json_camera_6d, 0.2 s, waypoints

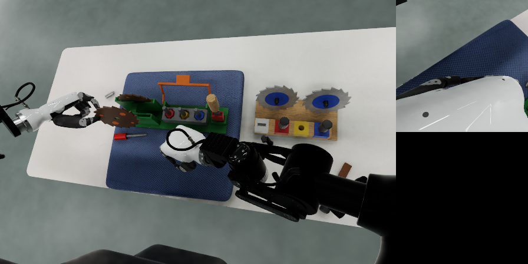R -63 86 607, -34 62 71, -73 -65 21, 0, tips -37 136 215, -32 151 203, -40 120 159, -60 125 150, -80 130 142. L -260 -42 620, 95 19 23, 8 -90 43, 3, tips 36 135 218, 33 155 206, 41 123 159, 61 128 151, 82 135 145. Camera 745, -20 -25 -95
{"right": {"position": [-0.063, 0.086, 0.607], "rotation": [-0.593, 0.447, -0.670, -0.731, -0.648, 0.215], "gripper": 0.000, "thumb": [-0.037, 0.136, 0.215], "index": [-0.032, 0.151, 0.203], "middle": [-0.040, 0.120, 0.159], "ring": [-0.060, 0.125, 0.150], "little": [-0.080, 0.130, 0.142]}, "left": {"position": [-0.260, -0.042, 0.620], "rotation": [-0.287, 0.394, 0.873, 0.081, -0.898, 0.432], "gripper": 0.003, "thumb": [0.036, 0.135, 0.218], "index": [0.033, 0.155, 0.206], "middle": [0.041, 0.123, 0.159], "ring": [0.061, 0.128, 0.151], "little": [0.082, 0.135, 0.145]}}

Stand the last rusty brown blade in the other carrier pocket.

{"right": {"position": [-0.063, 0.086, 0.607], "rotation": [-0.593, 0.447, -0.670, -0.731, -0.648, 0.215], "gripper": 0.000, "thumb": [-0.036, 0.135, 0.216], "index": [-0.032, 0.152, 0.203], "middle": [-0.040, 0.120, 0.159], "ring": [-0.060, 0.125, 0.150], "little": [-0.080, 0.130, 0.142]}, "left": {"position": [-0.259, -0.050, 0.620], "rotation": [-0.307, 0.344, 0.887, 0.103, -0.915, 0.390], "gripper": 0.000, "thumb": [0.036, 0.135, 0.218], "index": [0.033, 0.155, 0.206], "middle": [0.041, 0.123, 0.159], "ring": [0.061, 0.128, 0.151], "little": [0.082, 0.135, 0.145]}}
